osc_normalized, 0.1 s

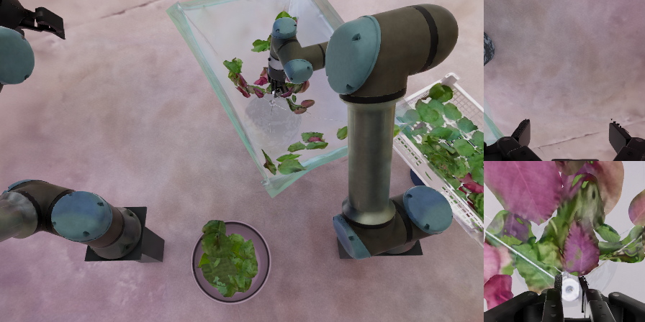R 549 -109 345, 0 0 -100, -91 -42 0, 20. L 375 478 803, 46 2 -89, -3 100 0, 88. Camera -185 19 1299, 42 1 -91, -1 -100 -1

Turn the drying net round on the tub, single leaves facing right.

[0.000, 0.000, 0.000, 0.002, -0.003, 0.180, 1.00, 0.000, 0.000, 0.000, 0.000, 0.000, 0.000, -1.00]
